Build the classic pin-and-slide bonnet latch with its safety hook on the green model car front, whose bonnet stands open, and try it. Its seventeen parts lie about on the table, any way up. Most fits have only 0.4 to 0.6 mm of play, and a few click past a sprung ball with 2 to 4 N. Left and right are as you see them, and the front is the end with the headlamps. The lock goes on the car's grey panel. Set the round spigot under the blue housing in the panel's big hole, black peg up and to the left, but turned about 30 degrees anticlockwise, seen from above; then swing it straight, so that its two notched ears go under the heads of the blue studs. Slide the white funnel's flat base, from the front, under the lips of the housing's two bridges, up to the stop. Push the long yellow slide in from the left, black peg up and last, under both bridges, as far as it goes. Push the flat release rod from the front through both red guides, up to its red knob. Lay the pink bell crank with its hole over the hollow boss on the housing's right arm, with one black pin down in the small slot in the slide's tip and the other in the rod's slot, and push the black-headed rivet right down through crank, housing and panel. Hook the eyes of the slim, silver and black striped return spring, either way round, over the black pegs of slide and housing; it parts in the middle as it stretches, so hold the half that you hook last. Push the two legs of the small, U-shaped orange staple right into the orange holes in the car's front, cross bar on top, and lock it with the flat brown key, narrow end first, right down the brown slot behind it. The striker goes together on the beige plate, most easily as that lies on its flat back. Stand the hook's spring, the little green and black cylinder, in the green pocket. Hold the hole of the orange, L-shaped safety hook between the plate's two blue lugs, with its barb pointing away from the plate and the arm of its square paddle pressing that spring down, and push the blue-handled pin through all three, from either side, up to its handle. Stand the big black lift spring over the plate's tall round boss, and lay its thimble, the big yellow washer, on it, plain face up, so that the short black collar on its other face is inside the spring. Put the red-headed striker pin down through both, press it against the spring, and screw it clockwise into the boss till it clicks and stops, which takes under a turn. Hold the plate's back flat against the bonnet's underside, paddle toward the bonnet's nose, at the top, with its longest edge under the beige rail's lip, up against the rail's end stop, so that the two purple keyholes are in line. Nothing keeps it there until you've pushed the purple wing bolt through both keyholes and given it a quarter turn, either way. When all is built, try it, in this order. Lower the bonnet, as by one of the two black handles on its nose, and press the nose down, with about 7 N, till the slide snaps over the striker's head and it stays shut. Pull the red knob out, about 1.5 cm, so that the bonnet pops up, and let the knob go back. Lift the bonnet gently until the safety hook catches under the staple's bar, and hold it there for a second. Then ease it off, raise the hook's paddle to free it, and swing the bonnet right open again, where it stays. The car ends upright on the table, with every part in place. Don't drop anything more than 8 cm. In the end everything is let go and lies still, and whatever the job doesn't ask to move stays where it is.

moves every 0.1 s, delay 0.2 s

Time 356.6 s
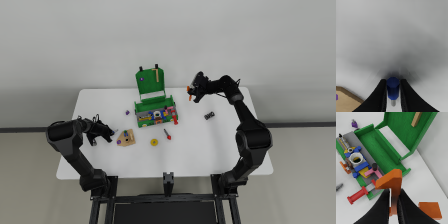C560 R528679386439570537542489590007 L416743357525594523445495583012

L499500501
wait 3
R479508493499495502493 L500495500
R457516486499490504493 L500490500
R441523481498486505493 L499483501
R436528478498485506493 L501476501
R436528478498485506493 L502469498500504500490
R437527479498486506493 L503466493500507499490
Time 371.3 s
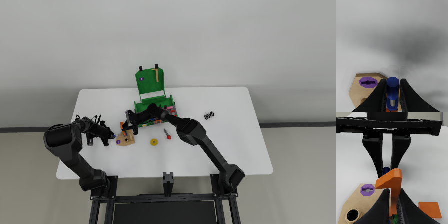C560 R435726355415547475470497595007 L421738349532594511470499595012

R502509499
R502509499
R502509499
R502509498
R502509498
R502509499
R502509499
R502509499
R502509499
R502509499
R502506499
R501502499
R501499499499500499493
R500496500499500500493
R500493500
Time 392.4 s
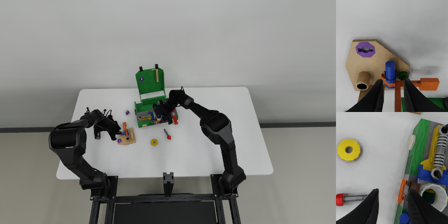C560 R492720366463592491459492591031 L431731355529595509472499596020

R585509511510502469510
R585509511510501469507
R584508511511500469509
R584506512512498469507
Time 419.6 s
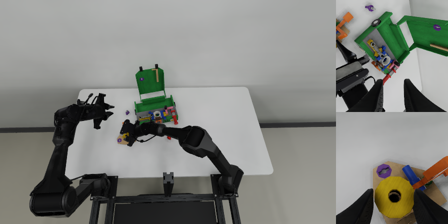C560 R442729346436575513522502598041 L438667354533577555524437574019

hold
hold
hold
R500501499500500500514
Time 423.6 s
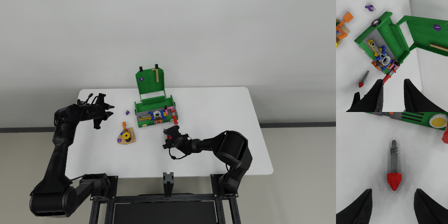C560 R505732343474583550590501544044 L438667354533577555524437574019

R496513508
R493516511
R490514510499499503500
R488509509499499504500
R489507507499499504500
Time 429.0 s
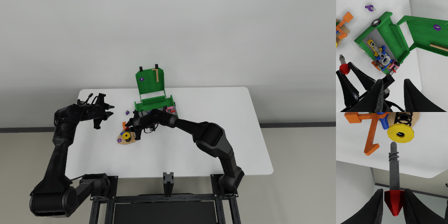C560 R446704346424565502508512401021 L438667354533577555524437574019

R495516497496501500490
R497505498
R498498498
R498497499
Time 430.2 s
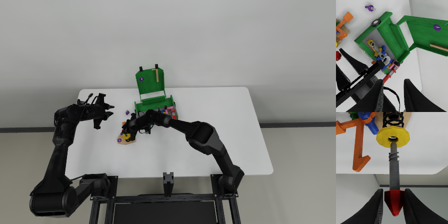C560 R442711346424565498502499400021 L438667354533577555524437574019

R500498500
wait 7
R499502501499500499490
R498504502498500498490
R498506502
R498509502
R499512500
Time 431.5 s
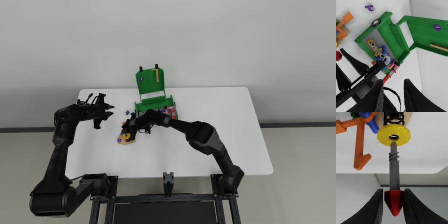C560 R441710346424565498501499400021 L438667354533577555524437574019

R499513501
R499512501
R499512501
R499510500
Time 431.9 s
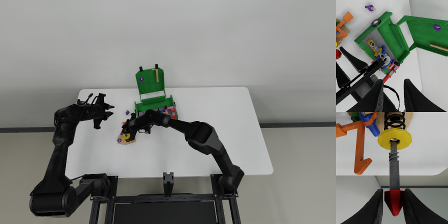C560 R441712347424566498502499400021 L438667354533577555524437574019

R500508500
R500507500
R500507501
R500507500
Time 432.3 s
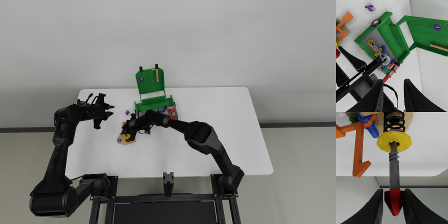C560 R441713346424565497502499400021 L438667354533577555524437574019

R500508500
R500506500
R500504500
hold
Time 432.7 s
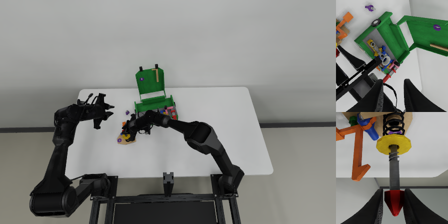C560 R441714346425566497502498400021 L438667354533577555524437574019

hold
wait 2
R500499501500500501490
R500499502500501502490
hold
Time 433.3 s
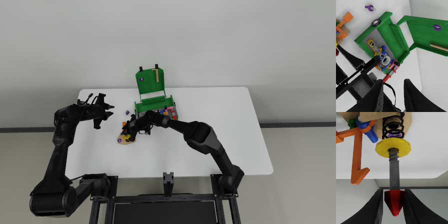C560 R441715346425566497503498400021 L438667354533577555524437574019

R502501501
R503502502
R503502502
R502500502
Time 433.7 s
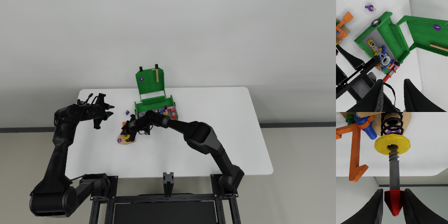C560 R440715346424564496503498400021 L438667354533577555524437574019

R501499502
R501498502
R501498502
hold
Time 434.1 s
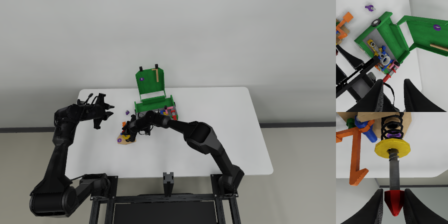C560 R441715346424565497502498400021 L438667354533577555524437574019

hold
R500498500
hold
hold
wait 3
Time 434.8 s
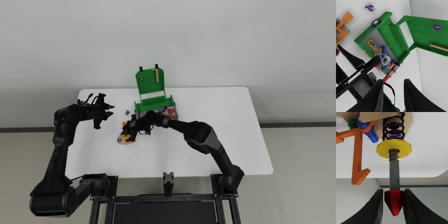C560 R441715346424565497502498400021 L438667354533577555524437574019

hold
R499502500
R499504499
R499506499
R499508499
R499509498
R499511498
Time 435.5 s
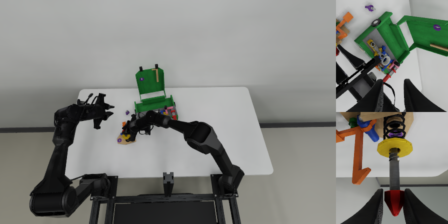C560 R441715347423564498502498400021 L438667354533577555524437574019

R499512498
R499514497
R500513497
R500512497
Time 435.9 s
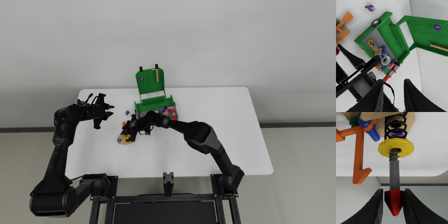C560 R441715347423564498501499400021 L438667354533577555524437574019

R500511497
R500511497
R500511497
R500511497
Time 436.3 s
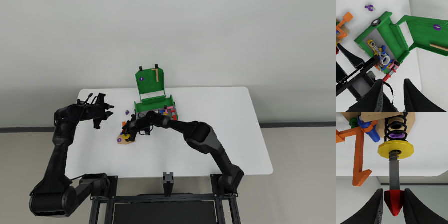C560 R441716347423563498501499400021 L438667354533577555524437574019

R500510497
R500509497
R501509498
R501509499
R501508499
R501506499
R500503499
R500503499
R500502499
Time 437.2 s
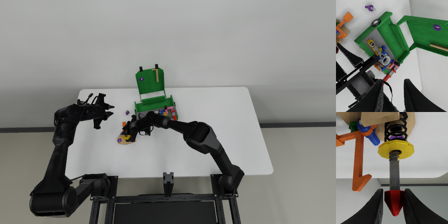C560 R441717347423564498501498400021 L438667354533577555524437574019

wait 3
R500498499
R500496499
R500494499
R500491499
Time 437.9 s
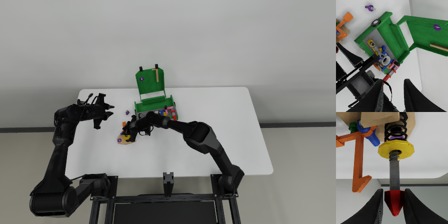C560 R441718347423564498501498400021 L438667354533577555524437574019

R501493498
R501495498
R501496498
R501497498
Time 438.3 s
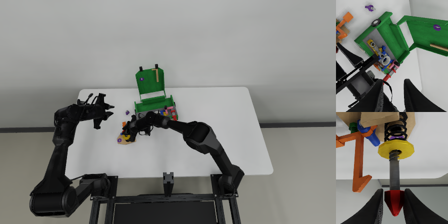C560 R441717347424564498500498400021 L438667354533577555524437574019

R501498499
R501499499
R501500499
R501501499
R501502499
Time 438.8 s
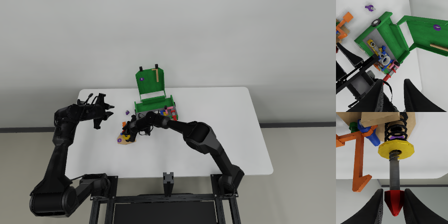C560 R441717347423564498501498400021 L438667354533577555524437574019

R501503499
R502504499
R502503498
R502503498
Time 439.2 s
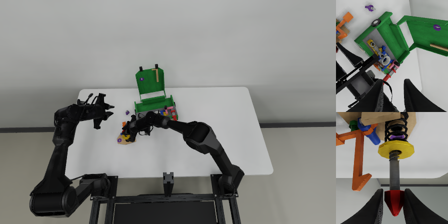C560 R440717347423564498502499400021 L438667354533577555524437574019

R502503498
R502503498
R502503499
R501502499
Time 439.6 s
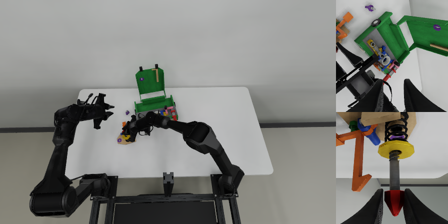C560 R440718347423564498501499400021 L438667354533577555524437574019

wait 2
R501498500
R501496500
R501495500500499500490
R501493499
R500491499
R500489498
R500488498
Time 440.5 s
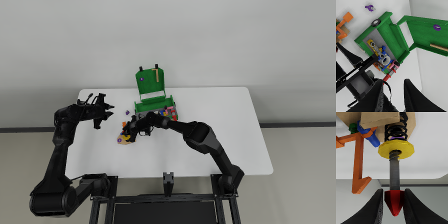C560 R441718347423564498501498400021 L438667354533577555524437574019

R500487498
R500488498
R500490498
R500490499
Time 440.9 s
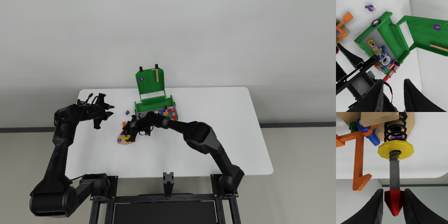C560 R441717347423564499500498400021 L438667354533577555524437574019

R500491499
R499491498
R499491498
R499492498
R500494499
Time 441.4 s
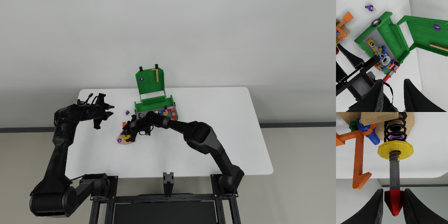C560 R441716347424564498501498400021 L438667354533577555524437574019

R499495500
R498493501
R497491504502501502490
R497491504502501502490
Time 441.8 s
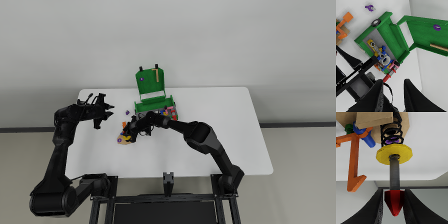C560 R442717345425566496503497400021 L438667354533577555524437574019

R497492504502501502490
R498492504502501502490
R498493503
R498493503
R498494502
R499495502
R499497501
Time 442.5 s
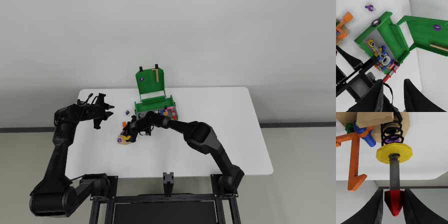C560 R441717345425565496503498400021 L438667354533577555524437574019

hold
hold
hold
hold
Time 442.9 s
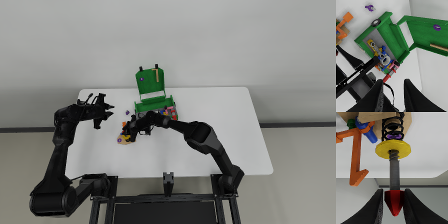C560 R441716346424565497503498400021 L438667354533577555524437574019

R500501500
R500502500
R500503500
R500504500
R501506500
R501507500
R501509500
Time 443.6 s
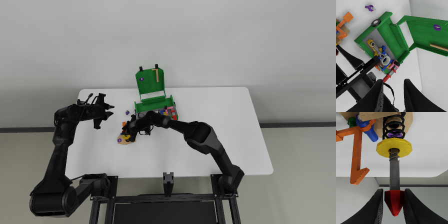C560 R441715346423564497503499400021 L438667354533577555524437574019

R501512499
R502514499
R502516499
R503516498
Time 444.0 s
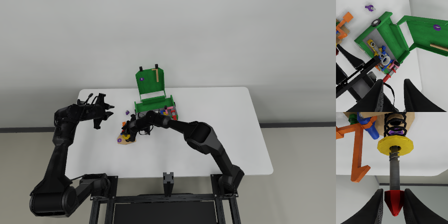C560 R440715346423563498503500400021 L438667354533577555524437574019

R503516498498500497490
R504515498498500497490
R504514498498500497490
R504514498498500497490
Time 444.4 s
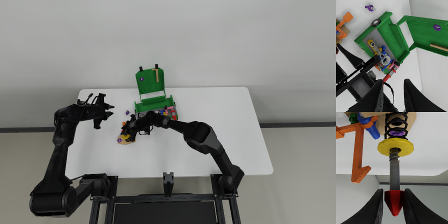C560 R440715347422563498503500400021 L438667354533577555524437574019

R503514498498500497490
R503512498
R503510498
R503510498
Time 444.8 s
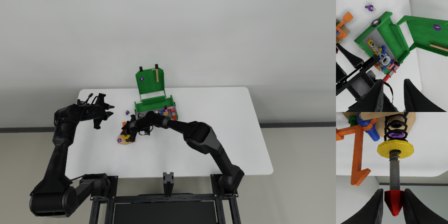C560 R440716346422563498503500400021 L438667354533577555524437574019

R503509499
R503509498
R502508499
R502508499
R502507499
R502505499
R501504500
R501503500
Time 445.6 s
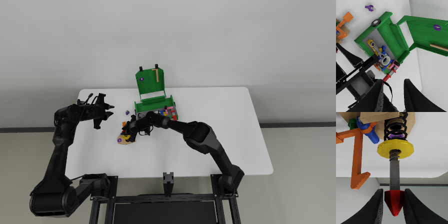C560 R440717346423564498502499400021 L438667354533577555524437574019

R501503500
R501502500
R501502500
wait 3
R501500500
hold
R501499500
R501498500
R501497499
R499490501
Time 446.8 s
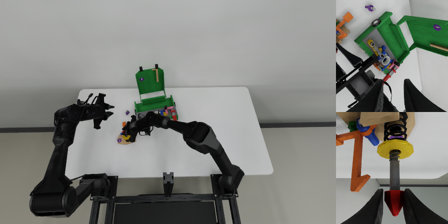C560 R441719346424565497503499400021 L438667354533577555524437574019

R496480502502501504490
R496480501502501504490
R496480502502501504490
R495480502502501504490
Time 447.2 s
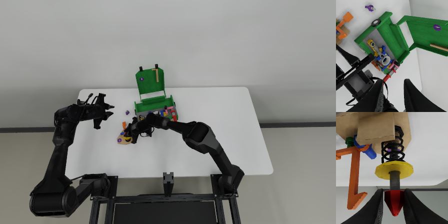C560 R442722346426567496503498400021 L438667354533577555524437574019

R495480502502500504490
R495480502502500504490
R495481501502500504490
R495482502502500504490
R495484502501500504490
R496487501501501503490
